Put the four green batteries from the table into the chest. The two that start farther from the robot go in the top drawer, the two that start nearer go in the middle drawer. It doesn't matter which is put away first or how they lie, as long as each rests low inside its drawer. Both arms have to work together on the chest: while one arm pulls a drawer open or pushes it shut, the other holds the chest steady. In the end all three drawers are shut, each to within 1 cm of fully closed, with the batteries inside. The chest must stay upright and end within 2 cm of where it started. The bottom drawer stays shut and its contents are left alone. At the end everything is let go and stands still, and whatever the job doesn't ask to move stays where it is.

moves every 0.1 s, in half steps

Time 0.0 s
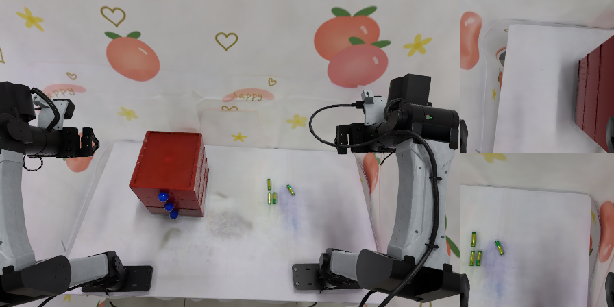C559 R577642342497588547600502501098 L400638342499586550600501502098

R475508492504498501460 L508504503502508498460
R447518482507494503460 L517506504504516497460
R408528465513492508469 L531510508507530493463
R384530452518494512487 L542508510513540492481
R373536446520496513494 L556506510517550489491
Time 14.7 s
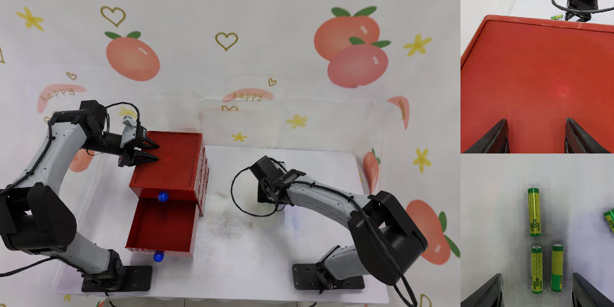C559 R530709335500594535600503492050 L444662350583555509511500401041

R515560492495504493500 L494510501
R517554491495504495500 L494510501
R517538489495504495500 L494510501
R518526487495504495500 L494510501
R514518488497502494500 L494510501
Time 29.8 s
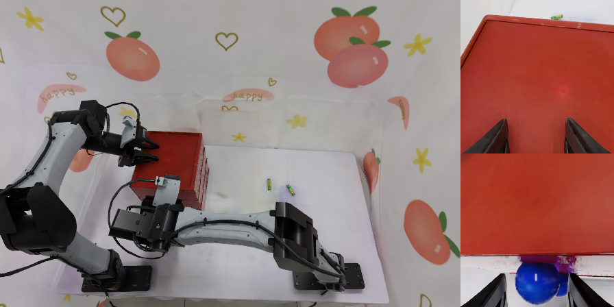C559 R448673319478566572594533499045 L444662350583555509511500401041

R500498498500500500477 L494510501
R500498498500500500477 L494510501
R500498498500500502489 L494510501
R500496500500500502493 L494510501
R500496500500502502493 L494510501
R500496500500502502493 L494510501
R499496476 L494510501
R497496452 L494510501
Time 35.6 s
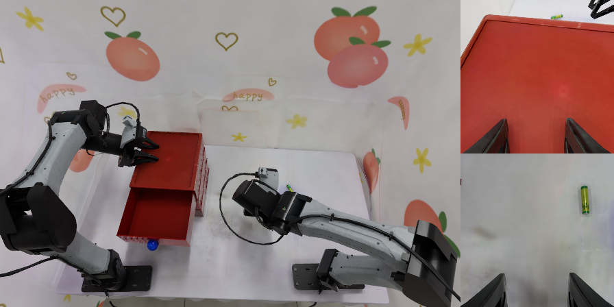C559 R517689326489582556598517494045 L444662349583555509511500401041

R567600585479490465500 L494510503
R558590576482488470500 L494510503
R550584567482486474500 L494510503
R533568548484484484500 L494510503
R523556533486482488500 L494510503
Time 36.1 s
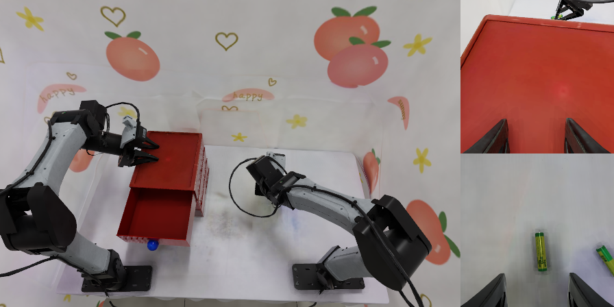C559 R529701343504584554599503488045 L444662349583555509511500401041

R508542511487482494500 L494510503
R500534498485482496500 L494510503
R495528491485484496500 L494510503
R493526493486486498500 L494510503
R493526493488488498500 L494510503
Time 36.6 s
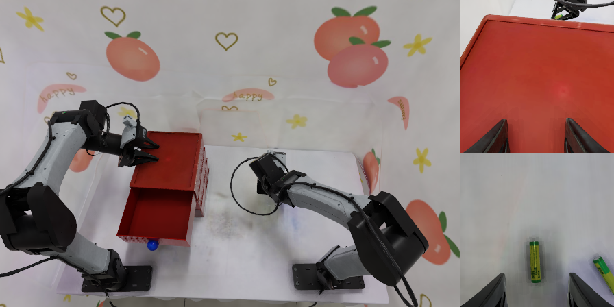C559 R531704345504585553600501491045 L444662349583555509511500401041

R493526493488488500500 L494510503
R493518493490490499500 L494510503
R495510497494492501500 L494510503
R496506499 L494510503
L494510503
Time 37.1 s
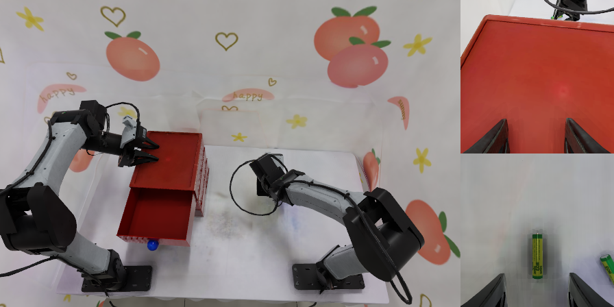C559 R530706344502587549600500496045 L444662349583555509511500401041

L494510503
L494510503
L494510503
R503516506500502500486 L494510503
R504532512500502500486 L494510503
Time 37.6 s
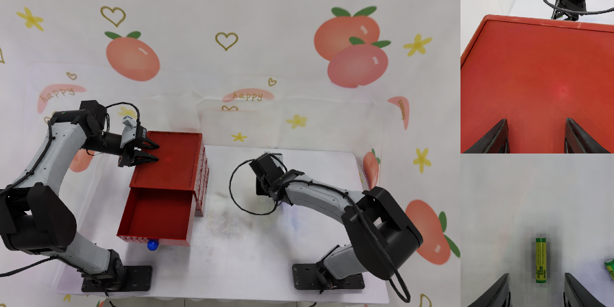C559 R529707345501586550600501496035 L444662349583555509511500401041

R505544509498502498493 L494510503
R507548507 L494510503
R505540507 L494510503
R507534505 L494510503
R504522499 L494510503
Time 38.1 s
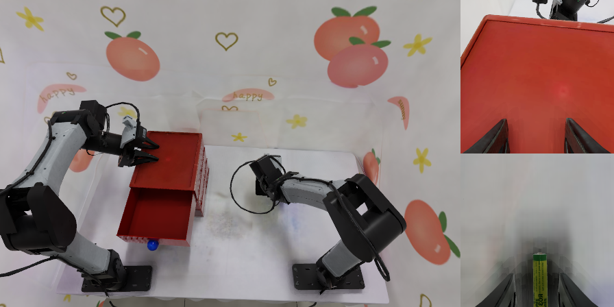C559 R530715348501587550600501495032 L444662349583555509511500401041

R504512497 L494510503
R501506496 L494510503
R502504498 L494510503
R501504496 L494510503
R503504495 L494510503
R502502498 L494510503
L494510503
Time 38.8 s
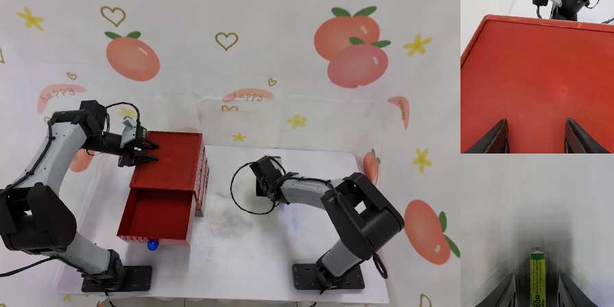C559 R530716348502587549600500496032 L444662349583555509511500401041

L494510503
L494510503
R500500500500500500475 L494510503
R500500500500500500475 L494510503
R500500500500500500490 L494510503
L494510503
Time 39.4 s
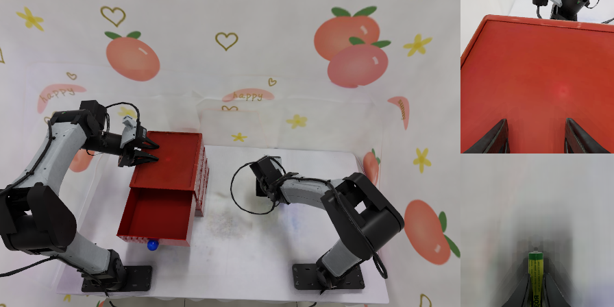C559 R530716348502587549600500496010 L444662349583555509511500401041

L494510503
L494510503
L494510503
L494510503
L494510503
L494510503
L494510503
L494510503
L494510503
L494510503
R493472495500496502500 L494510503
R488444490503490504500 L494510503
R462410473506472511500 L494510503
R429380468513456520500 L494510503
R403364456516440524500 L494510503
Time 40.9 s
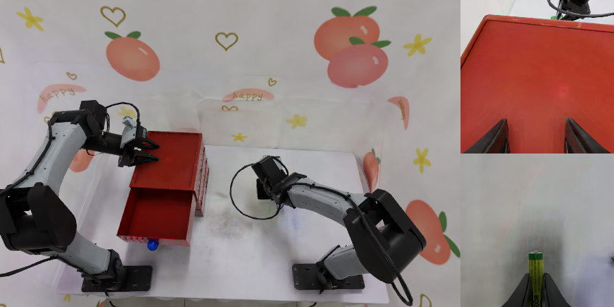C559 R529708342496588547600502505010 L444662349583555509511500401041

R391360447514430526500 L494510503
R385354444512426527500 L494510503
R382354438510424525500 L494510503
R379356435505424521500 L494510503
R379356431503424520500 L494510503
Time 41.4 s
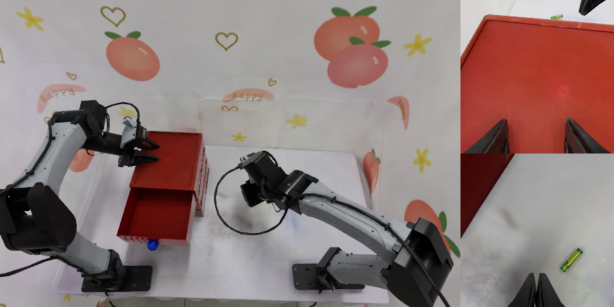C559 R510685330466585541587512548005 L444662349583555509511500401041

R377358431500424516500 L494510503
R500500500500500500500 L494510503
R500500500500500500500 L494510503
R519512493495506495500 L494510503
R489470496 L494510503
